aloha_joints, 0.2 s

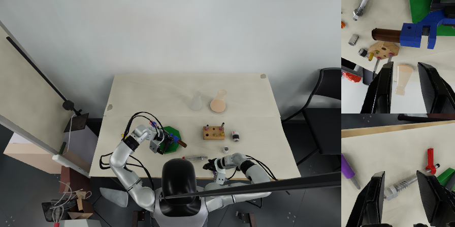R joints -71 -105 85 -22 -39 -48 7, 173 -159 63, 6 53 -85, 6 85 53, 35. L joints -115 61 -83 6 57 -66 7, 305 31 178, 27 -51 -82, 71 68 -19, 27. Camera -96 17 1053, 53 1 -85, -3 -100 -3
[-2.007, 1.063, -1.452, 0.109, 1.000, -1.146, 0.125, 0.32, -1.236, -1.831, 1.484, -0.381, -0.679, -0.829, 0.123, 0.42]

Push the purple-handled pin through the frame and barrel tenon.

[-2.007, 1.063, -1.452, 0.109, 1.000, -1.146, 0.125, 0.34, -1.279, -1.817, 1.463, -0.407, -0.662, -0.884, 0.328, 0.43]
